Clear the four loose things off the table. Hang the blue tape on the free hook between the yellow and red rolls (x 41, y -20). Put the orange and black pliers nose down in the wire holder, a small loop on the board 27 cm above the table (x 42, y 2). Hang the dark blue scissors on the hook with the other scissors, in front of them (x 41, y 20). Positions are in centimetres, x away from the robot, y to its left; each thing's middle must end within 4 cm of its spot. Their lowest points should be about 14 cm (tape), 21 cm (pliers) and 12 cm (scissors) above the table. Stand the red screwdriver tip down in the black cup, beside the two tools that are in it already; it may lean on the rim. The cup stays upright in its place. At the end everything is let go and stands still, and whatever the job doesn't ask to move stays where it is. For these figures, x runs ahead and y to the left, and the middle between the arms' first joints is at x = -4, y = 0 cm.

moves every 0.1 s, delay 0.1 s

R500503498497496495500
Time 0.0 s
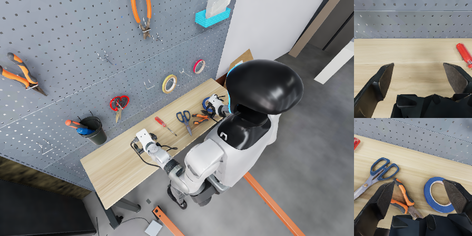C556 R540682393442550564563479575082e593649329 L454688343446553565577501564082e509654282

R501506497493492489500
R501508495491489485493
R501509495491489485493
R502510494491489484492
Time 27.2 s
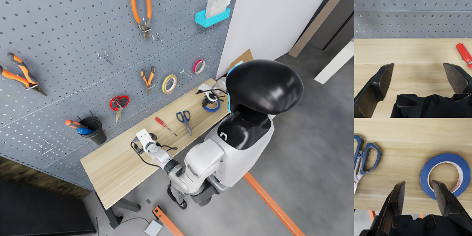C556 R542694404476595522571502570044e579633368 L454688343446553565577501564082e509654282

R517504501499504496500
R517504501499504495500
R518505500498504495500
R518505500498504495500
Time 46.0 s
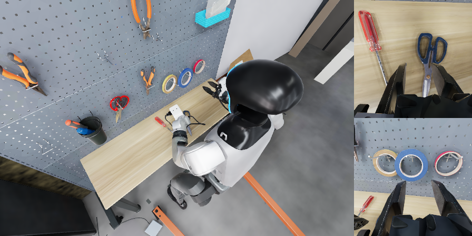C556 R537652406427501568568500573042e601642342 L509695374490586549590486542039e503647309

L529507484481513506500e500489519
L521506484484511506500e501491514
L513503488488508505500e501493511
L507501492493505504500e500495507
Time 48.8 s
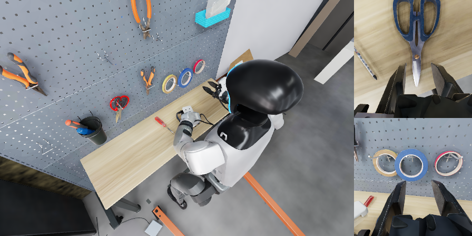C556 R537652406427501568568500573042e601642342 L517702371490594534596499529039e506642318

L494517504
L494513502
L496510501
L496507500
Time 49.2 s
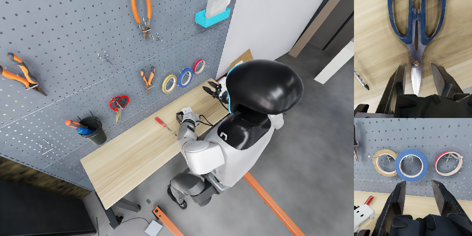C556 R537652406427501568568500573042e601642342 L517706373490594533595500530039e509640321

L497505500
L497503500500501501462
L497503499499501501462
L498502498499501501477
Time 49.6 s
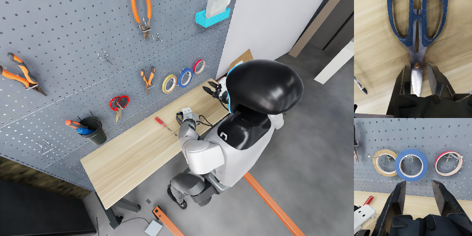C556 R537652406427501568568500573042e601642342 L516707373490593534595499530018e510640322

L497502497499501502484
L497502497499501502484
L498502498499501502484
L498496495
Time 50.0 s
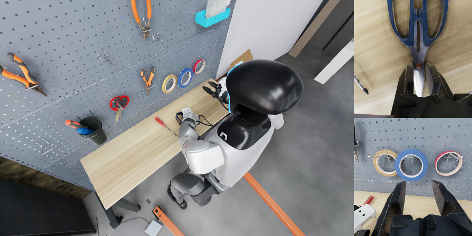C556 R537652406427501568568500573042e601642342 L516707373490594534595500530018e509640321

L497490492
L497484491
L504480494
L504486496
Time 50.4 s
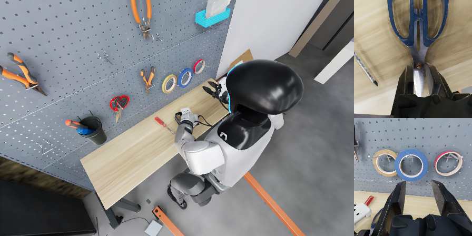C556 R537652406427501568568500573042e601642342 L514703370488594532596502529018e506642319

L504493498
L502498499
hold
hold
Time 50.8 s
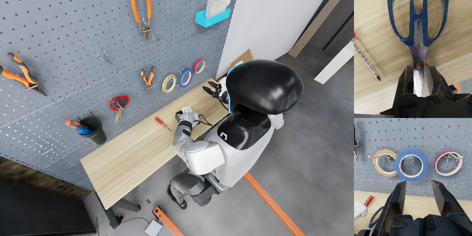C556 R537652406427501568568500573042e601642342 L515701370489594533596501529018e504643317

hold
hold
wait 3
L491492496505498501490
L483484492509496502490
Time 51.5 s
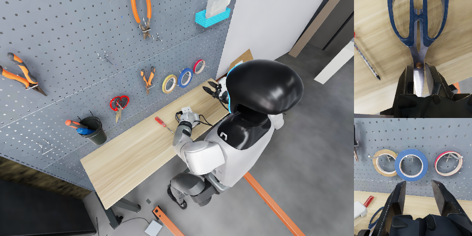C556 R537652406427501568568500573042e601642342 L513700368487593534595502531018e502645312

L475476491516493504490
L479472494520493504490
L477471494523492505490
L473470493524491506490
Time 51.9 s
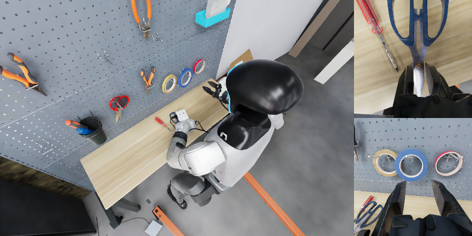C556 R537652406427501568568500573042e601642342 L504694363478584550592500540018e497648299

L473469490524491506490
L473468489524491506490
L472467488524491506490
L472466488525491506490
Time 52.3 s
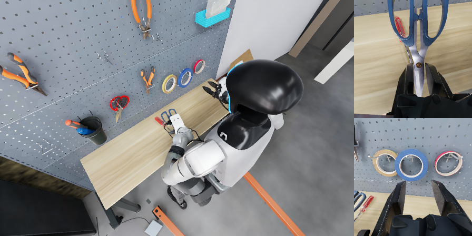C556 R537652406427501568568500573042e601642342 L496687357469570565588495548018e494648286

L470466485524491507490
L470464485525491507490
L470465484524491507490
L468465484524490507490
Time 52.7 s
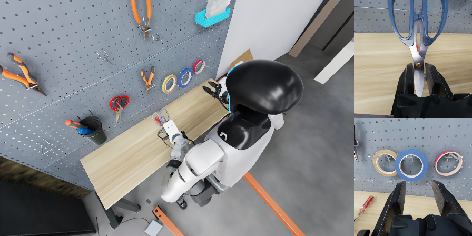C556 R537652406427501568568500573042e601642342 L485676350455546577582486556018e494646272

L466465485524490508490
L464467485524490508490
L461470486522490508490
L461473487521491508490
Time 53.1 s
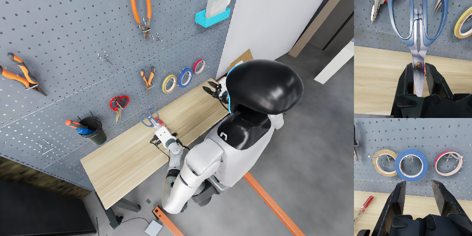C556 R537652406427501568568500573042e601642342 L475667346445525580576476560018e496644266

L472480491514494506490
L470483493514494506490
L470485496513494505490
L468487496513493505490
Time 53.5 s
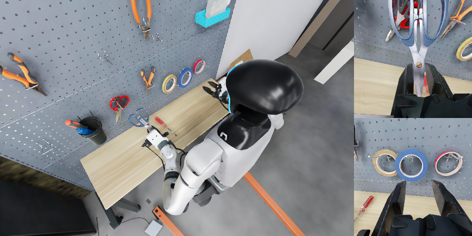C556 R537652406427501568568500573042e601642342 L464661344438507578573469561018e497645267

L472489498510494504490
L477492500508495504490
L480494501506496503490
L483495500505497503490
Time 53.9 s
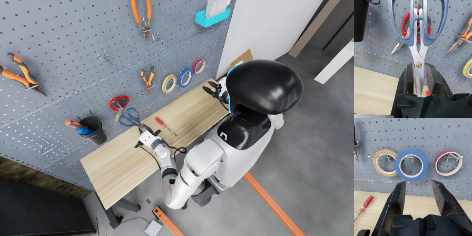C556 R537652406427501568568500573042e601642342 L456658345433496574570464562018e497647271

L486496500504498503490
L490496499503499503490
L491497499502499502490
L491496500502498502490
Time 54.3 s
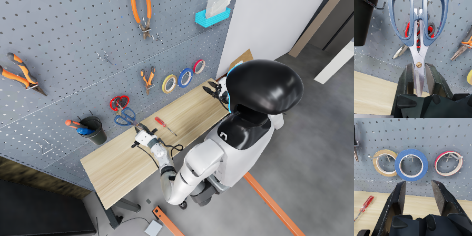C556 R537652406427501568568500573042e601642342 L453658346432492573570462561018e497648274

L490496500503498502490
L491496500503498503490
L493497499502499503490
L495497499
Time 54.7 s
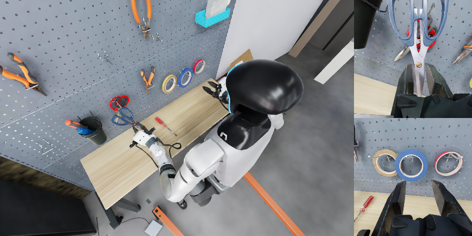C556 R537652406427501568568500573042e601642342 L450657346430489571569461561018e497648275

L497498499
L498497499
L499497499
L499497499
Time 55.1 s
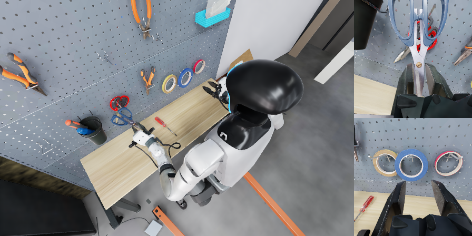C556 R537652406427501568568500573042e601642342 L450657346430488571569461561018e496648276

L499497499
L499497499
L499497499
L499497499
L499497499
L499498499
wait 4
L496496505501500501490
L493493510502499502490
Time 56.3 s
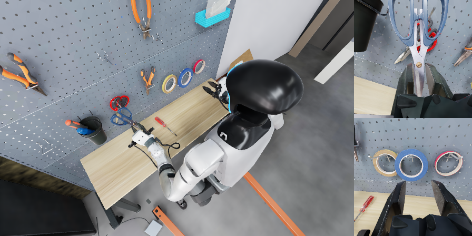C556 R537652406427501568568500573042e601642342 L449656346431487571570462561018e496648277

L488496515
L486502517
L485508517
L486511516
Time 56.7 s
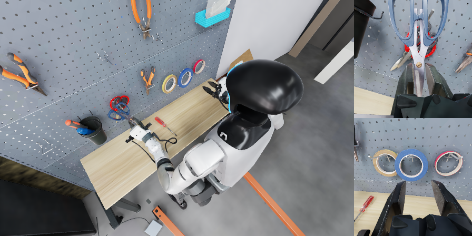C556 R537652406427501568568500573042e601642342 L444654354431484570570462560018e494649284

L491511510
L492509508
L493507508
L493506509
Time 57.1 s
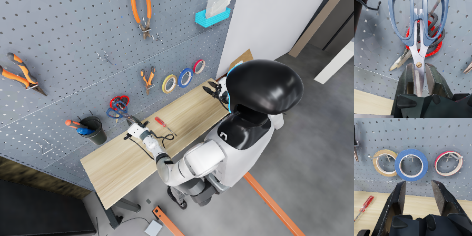C556 R537652406427501568568500573042e601642342 L442657357430485570570462561018e494649290

L494505507
L496504505
L498505505
L498506505
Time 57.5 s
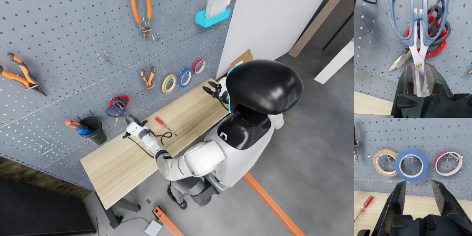C556 R537652406427501568568500573042e601642342 L440659358430485570569462561018e494648294

L498507506
L498506504
L499504502
L500501502
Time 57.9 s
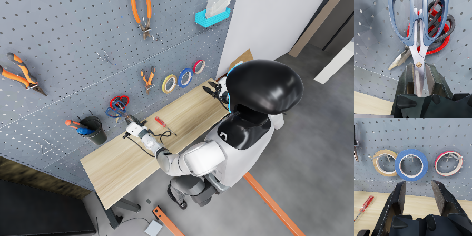C556 R537652406427501568568500573042e601642342 L439661359430485570569462562018e494648297

L501499503
L501499504
L501499504
L501499504
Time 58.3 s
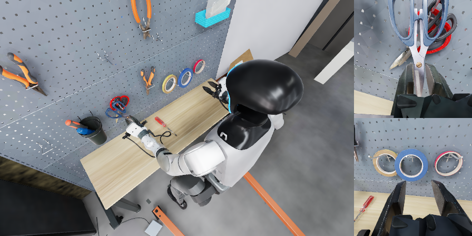C556 R537652406427501568568500573042e601642342 L439661359430485570569462562018e494648298

L502499504
L502498504
L502498504
L502498503
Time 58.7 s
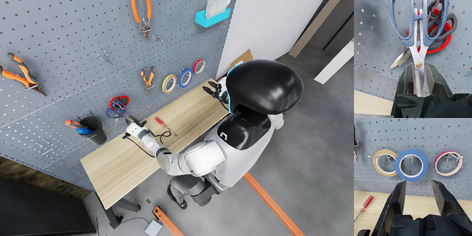C556 R537652406427501568568500573042e601642342 L439661359429485569569462562018e494648298

L502499503
L502499504
L502501503
L502501503
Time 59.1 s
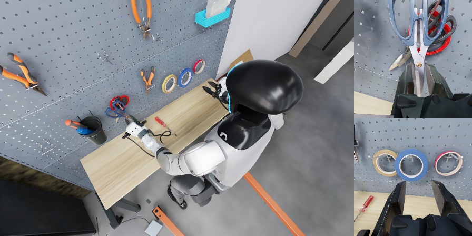C556 R537652406427501568568500573042e601642342 L439660359429485569569462562018e494648298

L502502504499502499514
L502503505499502499513
L510504496500501499510
L518505486
L529506482498502499489
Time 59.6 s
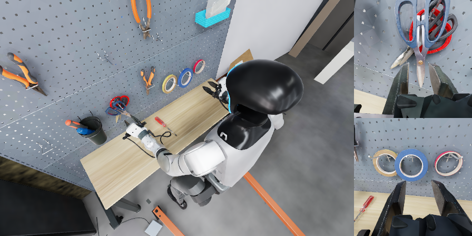C556 R537652406427501568568500573042e601642342 L441662355429486569568462563029e495649294

L534506485496503498489
L533512499490505494500
L531519512484505490504
L529523520481506488510
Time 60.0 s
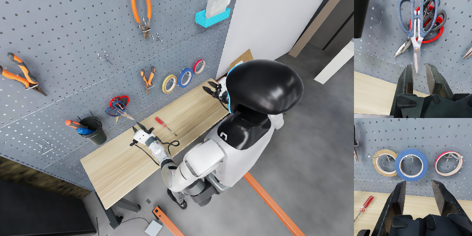C556 R537652406427501568568500573042e601642342 L451666353431499572568465565023e497650283

L529527519479505487508
L528529516478505487508
L529529516478505487505
L527528516479505487508
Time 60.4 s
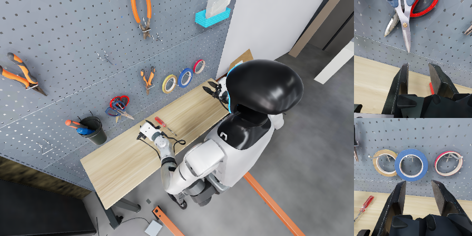C556 R537652406427501568568500573042e601642342 L459673358435523572566471569032e495649283

L527528515479505487506
L528529514478505487508
L529529513478505486505
L529528513478505487500
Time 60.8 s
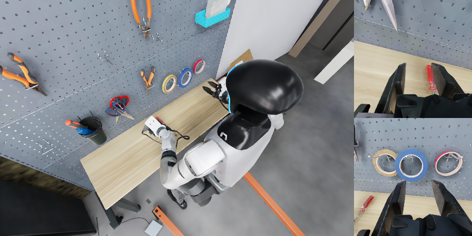C556 R537652406427501568568500573042e601642342 L468682364445551566566479572042e493648289

L528528512478505487500
L520523506484503491500
L517521503486503492500
L517518504487503492500
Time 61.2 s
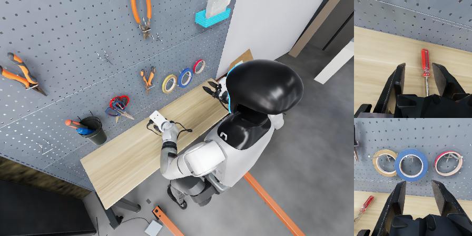C556 R537652406427501568568500573042e601642342 L473688366452566558567485573042e493647296

L518517507486503492500
L513513504490502495500
L510511502491501496500
L510509503493502496500
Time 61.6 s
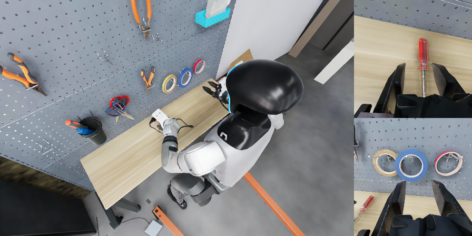C556 R537652406427501568568500573042e601642342 L476692368457575550567489573042e494647301

L511509504493502495500
L509508503493502496500
L510507504494502496500
L510507504494502496500
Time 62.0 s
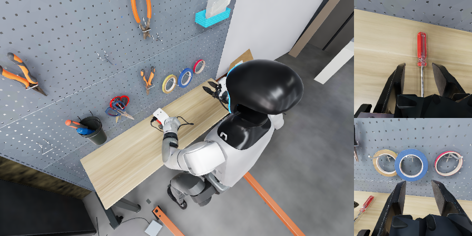C556 R537652406427501568568500573042e601642342 L479694370461580545568491573042e494646305

L509507503494502496500
L507505502495501497500
L505503501497501498500
L505501501
